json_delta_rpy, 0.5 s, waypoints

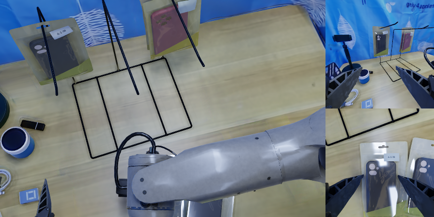R 266 37 28, 17 -2 -99, -16 -99 -1, 81. L 277 269 183, 96 -18 -22, -19 -98 1, 81. Camera 103 37 859, 39 -6 -92, -14 -99 0

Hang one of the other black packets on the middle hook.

{"right": {"position": {"x": 2.5, "y": -0.3, "z": -9.2}, "rotation": {"roll": -0.2, "pitch": -0.4, "yaw": 0.2}, "grip": 1.00}, "left": {"position": {"x": 0.1, "y": 0.3, "z": 0.2}, "rotation": {"roll": 0.0, "pitch": 0.0, "yaw": 0.1}, "grip": 1.00}}
